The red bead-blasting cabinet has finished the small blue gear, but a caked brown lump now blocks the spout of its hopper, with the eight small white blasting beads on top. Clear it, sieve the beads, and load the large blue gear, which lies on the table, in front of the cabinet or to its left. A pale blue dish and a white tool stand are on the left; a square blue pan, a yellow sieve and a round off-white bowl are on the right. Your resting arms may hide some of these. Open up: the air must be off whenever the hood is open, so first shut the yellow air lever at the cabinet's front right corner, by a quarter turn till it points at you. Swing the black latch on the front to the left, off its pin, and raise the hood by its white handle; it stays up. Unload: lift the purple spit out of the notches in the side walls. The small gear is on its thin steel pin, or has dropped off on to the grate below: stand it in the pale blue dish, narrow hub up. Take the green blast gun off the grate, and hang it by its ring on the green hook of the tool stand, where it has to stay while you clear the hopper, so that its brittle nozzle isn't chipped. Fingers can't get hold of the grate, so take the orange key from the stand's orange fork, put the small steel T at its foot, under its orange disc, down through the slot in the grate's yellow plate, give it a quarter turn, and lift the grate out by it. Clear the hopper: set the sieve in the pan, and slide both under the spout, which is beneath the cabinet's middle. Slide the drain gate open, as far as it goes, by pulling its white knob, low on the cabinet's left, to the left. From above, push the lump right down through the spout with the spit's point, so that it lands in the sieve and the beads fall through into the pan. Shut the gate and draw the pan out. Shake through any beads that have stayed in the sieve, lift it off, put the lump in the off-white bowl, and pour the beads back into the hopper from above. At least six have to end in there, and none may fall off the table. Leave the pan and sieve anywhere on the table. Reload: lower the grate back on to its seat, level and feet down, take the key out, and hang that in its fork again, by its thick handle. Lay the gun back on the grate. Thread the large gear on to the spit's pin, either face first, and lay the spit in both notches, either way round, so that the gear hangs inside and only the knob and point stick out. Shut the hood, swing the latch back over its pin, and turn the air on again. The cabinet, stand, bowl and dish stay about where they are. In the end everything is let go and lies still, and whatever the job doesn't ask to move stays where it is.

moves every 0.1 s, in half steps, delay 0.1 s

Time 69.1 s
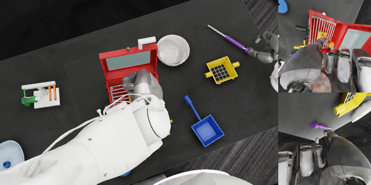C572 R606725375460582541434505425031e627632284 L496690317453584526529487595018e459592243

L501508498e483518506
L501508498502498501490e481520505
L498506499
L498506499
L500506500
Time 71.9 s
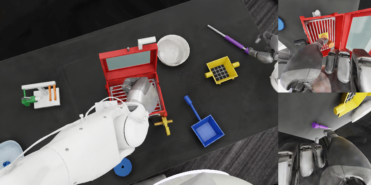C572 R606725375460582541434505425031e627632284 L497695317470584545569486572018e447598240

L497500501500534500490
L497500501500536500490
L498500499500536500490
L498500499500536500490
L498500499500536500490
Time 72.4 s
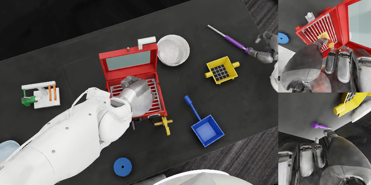C572 R606725375460582541434505425031e627632284 L497695317487584553589486544018e444599239

L500500500500534500490
L500500500500534500490
L498502499500536500490
L498502499499536502490e511506513
L500500500499536502490e514508515
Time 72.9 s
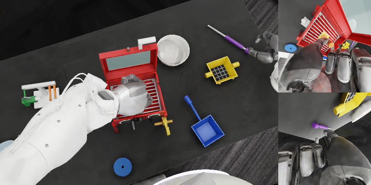C572 R606725375460582541434505425031e627632284 L496695317505584554598486512018e444602240

L500500500500536500490
L500502500500536500490
L501492498500520500490
L501480498
L500464500e483494486
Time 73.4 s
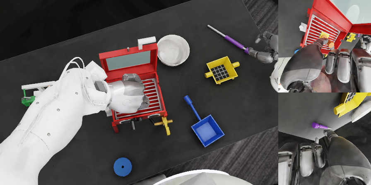C572 R606725375460582541434505425031e627632284 L497693317517584552598486489018e445603242

L500456500e480492482
L497452501
L500452500
L504442486
L506430473
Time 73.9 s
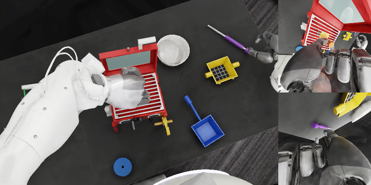C572 R606725375460582541434505425031e627632284 L497680315518584552598486489018e443599238

L502458485
L499490497
hold
hold
hold
L483482477500484500490
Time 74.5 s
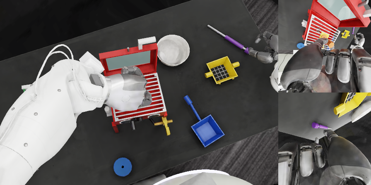C572 R606725375460582541434505425031e627632284 L498674313517584552598486489018e442592231

L467466453500468500490
L461456452501462498490
L461454452501462498490
L478474474501478498490
L495492497
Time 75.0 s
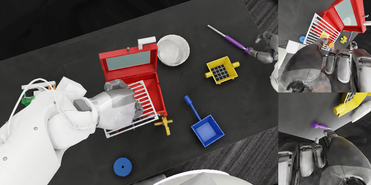C572 R606725375460582541434505425031e627632284 L489666302502584554597486517018e436585216

hold
hold
L484504500500494500490e498500496
L442518501500478500490e488502481
L393536498498458499490e477506464
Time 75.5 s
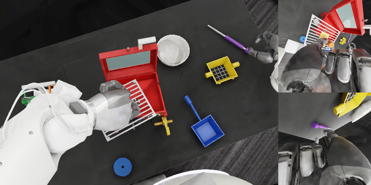C572 R606725375460582541434505425031e627632284 L483668302498584554596486525018e434585212

L360548486499442497490e469510450
L345556469501436498490e465514441
L349560454501438498490e467516442
L371558447501446498490e471518446
L406546451500458500490e478518458
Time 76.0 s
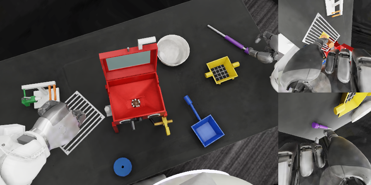C572 R606725375460582541434505425031e627632284 L444683293471584545567485573018e427588200

L446528469500474500490e487512474
L481510489500490500490e496504491
hold
hold
hold
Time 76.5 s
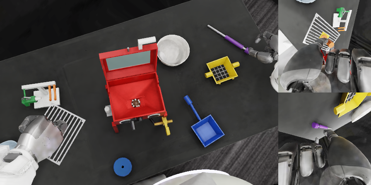C572 R606725375460582541434505425031e627632284 L437687289466585541558485580018e424592197

hold
L501508503e495506504
L497532512501494498490e486524520
L493560519499488497490e476546534
L492584518499484497490e469566542
L488598514501480498490e469578542
L483602506498478499490e471582534
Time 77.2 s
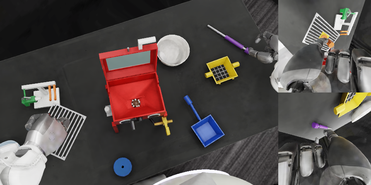C572 R606725375460582541434505425031e627632284 L435704293462585537548484586018e419603203

L481594496497478501490e477578524
L483576490499482502490e483564513
L487548490500488500490e492538507
L496518495e496514502
hold
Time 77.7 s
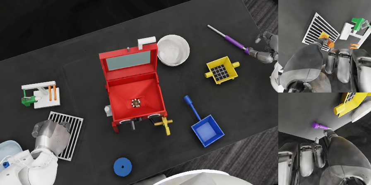C572 R606725375460582541434505425031e627632284 L431720292457585531536485592018e415617208

hold
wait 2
L500508500
L499514502499500502490
L501514503
L499514502499500502490
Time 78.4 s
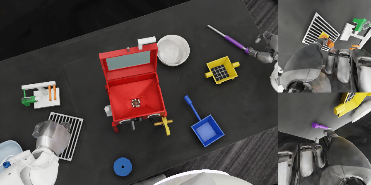C572 R606725375460582541434505425031e627632284 L431722292456585530535485592018e415618209

L499508502499500502519
L502502501499500502519
L500500500500500500511
hold
hold
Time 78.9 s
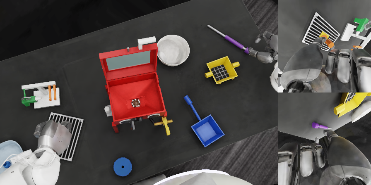C572 R606725375460582541434505425031e627632284 L431723292456585530535486592032e415617209

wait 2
L500454500
L500408500
L499440502e505462475
L499486502e504484500
hold
